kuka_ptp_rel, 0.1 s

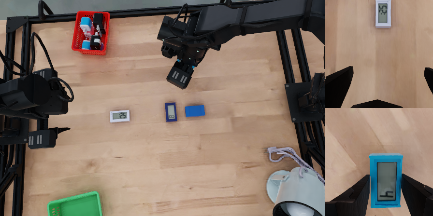R joints -19 114 78 -44 2 10, 149 -92 47, 8 12 -99, 85 -53 0, 33. L joints 2 56 43 -55 0 1, 4 247 132, 0 -36 -93, -100 0 0, 78. Camera -129 1 722, 21 -2 -98, -8 -100 0

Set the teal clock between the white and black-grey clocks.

R: PTP_REL {A1 1.10, A2 1.37, A3 2.28, A4 -0.90, A5 -0.06, A6 -0.52}
R: GRIP(0.0)
L: GRIP(78.9)
